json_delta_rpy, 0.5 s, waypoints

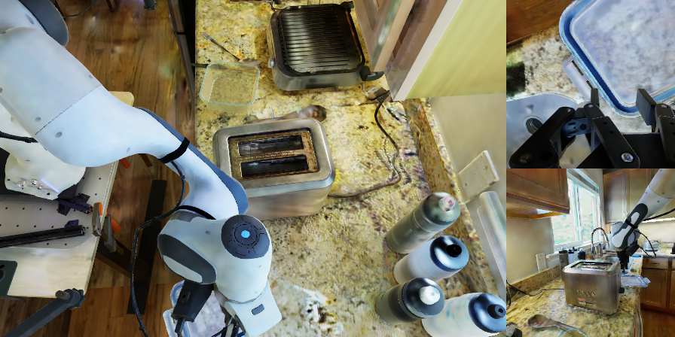R 533 -400 69, -8 -25 -97, 21 94 -26, 45. Camera 578 -461 883, -2 46 -89, 100 3 -1

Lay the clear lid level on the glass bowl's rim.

{"arm": {"position": {"x": -105.1, "y": 43.4, "z": 14.9}, "rotation": {"roll": -25.4, "pitch": 4.0, "yaw": 8.6}}}
